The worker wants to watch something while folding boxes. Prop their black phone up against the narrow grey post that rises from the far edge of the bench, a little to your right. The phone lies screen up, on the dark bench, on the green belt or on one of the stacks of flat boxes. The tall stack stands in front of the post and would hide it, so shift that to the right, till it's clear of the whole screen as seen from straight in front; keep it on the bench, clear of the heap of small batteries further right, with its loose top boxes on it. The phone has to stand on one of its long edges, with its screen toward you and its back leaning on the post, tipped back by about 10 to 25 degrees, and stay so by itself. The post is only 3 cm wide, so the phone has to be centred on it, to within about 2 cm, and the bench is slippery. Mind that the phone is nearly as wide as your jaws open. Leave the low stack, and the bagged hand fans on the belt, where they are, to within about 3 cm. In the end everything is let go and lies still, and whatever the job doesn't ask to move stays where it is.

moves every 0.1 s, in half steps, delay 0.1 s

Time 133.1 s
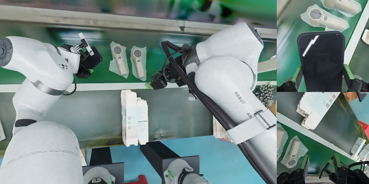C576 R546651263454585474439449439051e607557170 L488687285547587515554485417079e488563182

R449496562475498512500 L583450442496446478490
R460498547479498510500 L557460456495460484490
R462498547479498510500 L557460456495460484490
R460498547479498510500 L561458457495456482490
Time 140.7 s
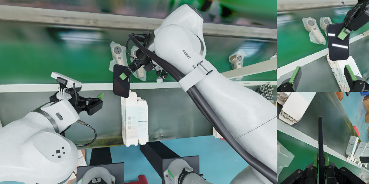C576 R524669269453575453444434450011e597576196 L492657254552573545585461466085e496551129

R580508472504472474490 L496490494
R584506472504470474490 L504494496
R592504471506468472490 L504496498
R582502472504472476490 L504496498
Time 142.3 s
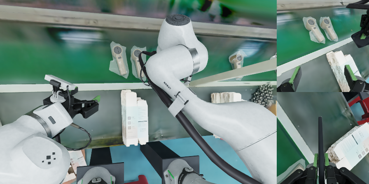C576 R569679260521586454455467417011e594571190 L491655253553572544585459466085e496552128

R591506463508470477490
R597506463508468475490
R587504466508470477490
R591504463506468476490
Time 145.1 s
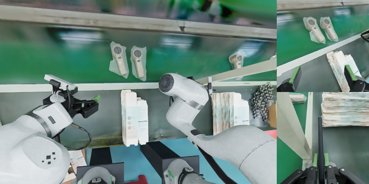C576 R626690255578562495501491400011e598563179 L491655253553572545585459466085e496552128

R509500509
R510500507
R506500502
R504500500
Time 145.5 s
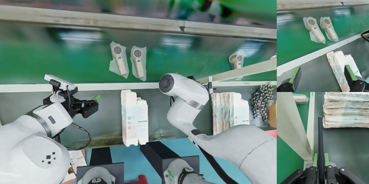C576 R627690257579561497503491400011e598563179 L491655253553572545585459466085e496552128

hold
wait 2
R500516500496500500490
R504530502494500500490
R506548506490502499490
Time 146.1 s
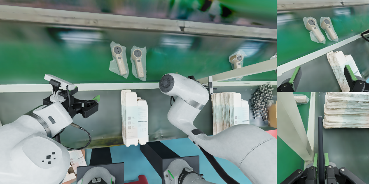C576 R627691257579561497503491400011e598564180 L491655253553572545585459466085e496552128

R509560513488502499490
R509566519486502499490
R506564521486500499490
R505552518488500499490
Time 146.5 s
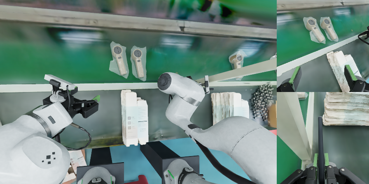C576 R628699257579561494502487401011e597567186 L490655253553572545585459466085e496552128

R503542516488500501490
R503532514488500501490
R501524512488500501490
R499516508490500501490
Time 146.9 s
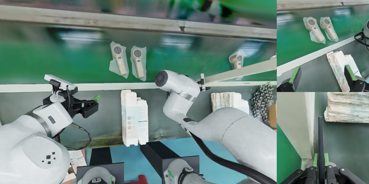C576 R629705259580560492502483401011e596572192 L490655253553572545585459466085e496552128

R498516504488500501490
R498516500488502501490
R498514498488502501490
R496518494490502501490
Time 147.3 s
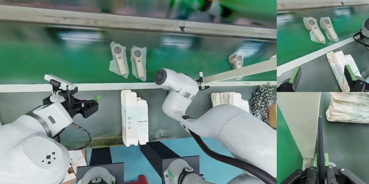C576 R630707260580559491503481402011e596574193 L490655253553572545585459466085e496552128

R497524490490504501490
R497524488490504503490
R497524488490504503490
R497524488490504503490
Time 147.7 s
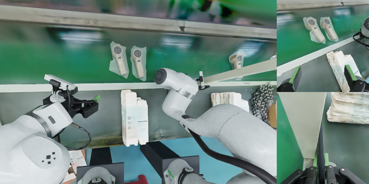C576 R630707260580559491504480402011e596575194 L490655253553572545585459466085e496552128

R495524488492504503490
R495524488492504501490
R495524488492506501490
R495524488492506501490
R495524488492506503490
R495524486492504503490
R495524486492504503490
R499514492496502502490
R502502498498500500490
R502502498498500500523
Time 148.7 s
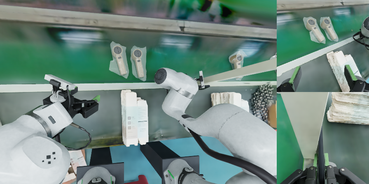C576 R630707261580559491504479402011e596575194 L491655253553572545585459466085e496552128

R502504498498500500523
R502504498498500500522
R500504498498500500514
R500504498498500500505
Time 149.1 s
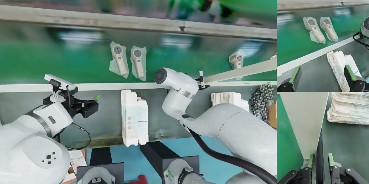C576 R630707261580559491504479402031e596575194 L491655253553572545585459466085e496552128

hold
hold
hold
hold
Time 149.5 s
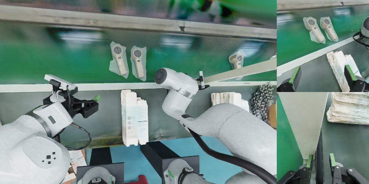C576 R630707260580559491504479402034e596575194 L491655253553572545585459466085e496552128

hold
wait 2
R490490501
R482484503
R458462505
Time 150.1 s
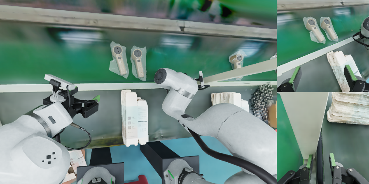C576 R630707261580559491504479402034e595575194 L491655253553572545585459466085e496552128

R438440503
R418416492
R407398481
R426396444
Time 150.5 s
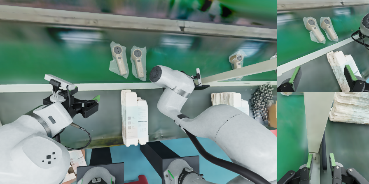C576 R622702263581558492505480402034e593573192 L491655253553572545585459466085e496552128

R450400412
R477420400
R495438401
R505454412
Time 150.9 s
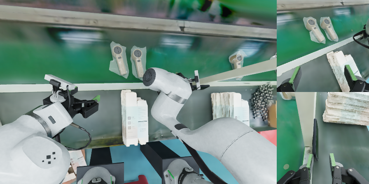C576 R613690257581558492505480402034e592567184 L491655253553572545585459466085e496552128

R504464426
R503470436
R498474444
R498474448
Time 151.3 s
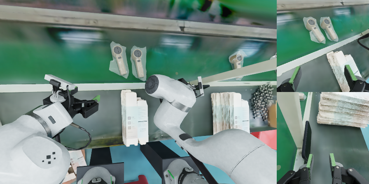C576 R614686251581558492505479402034e594563178 L491655253553572545585459466085e496552128

R498474450
R498474450
R498474452
R497478458
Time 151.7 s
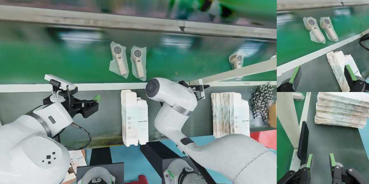C576 R614685248581559492506479402034e595561175 L491655253553572545585459466085e496552128

R499480464
R498482468
R498484468
R498486470
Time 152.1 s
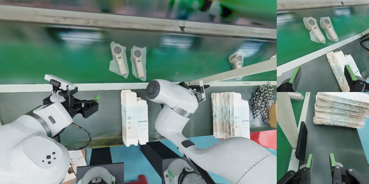C576 R614684246581559492506479402034e595561174 L491655253553572545585459466085e496552128

R498486470
R498486476
R499490484
R503494492
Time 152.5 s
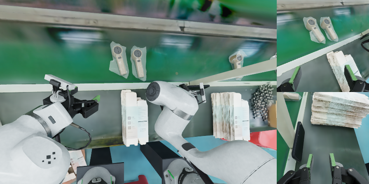C576 R613683243581559491505478403034e596560172 L491655253553572545585459466085e496552128

R504500496
R504502500
R502504502
R500504504
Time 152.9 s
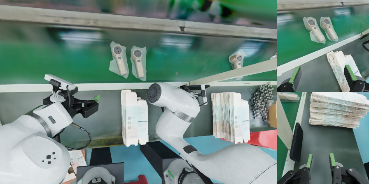C576 R614682242580559490504479402034e597559171 L491655253553572545585459466085e496552128

R498504504
R498504504
R498504504
R498504504
R498504504
R498504504
R498504504
R500504504
R500504504
R500504504
R498502506
R498502506
R498500506
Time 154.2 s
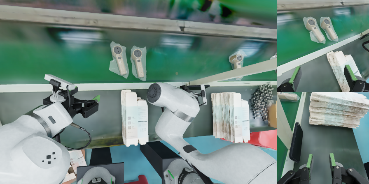C576 R614682242580559490504479402034e597559171 L491655253553572545585459466085e496552128

hold
hold
hold
hold
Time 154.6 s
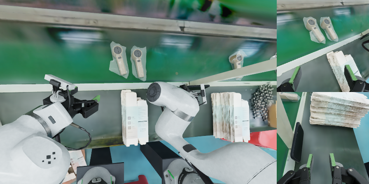C576 R614682243580559490504479402034e596559171 L491655253553572545585459466085e496552128

hold
hold
hold
hold
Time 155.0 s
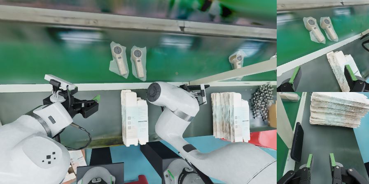C576 R614682243580559490504479402034e596559171 L491655253553572545585459466085e496552128

hold
hold
hold
hold
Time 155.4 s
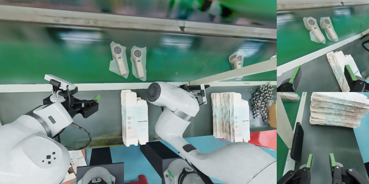C576 R614682243580559490504479402034e596559171 L491655253553572545585459466085e496552128

hold
hold
hold
hold
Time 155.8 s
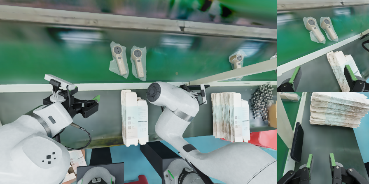C576 R614682243580559490504479402034e596559171 L491655253553572545585459466085e496552128

done
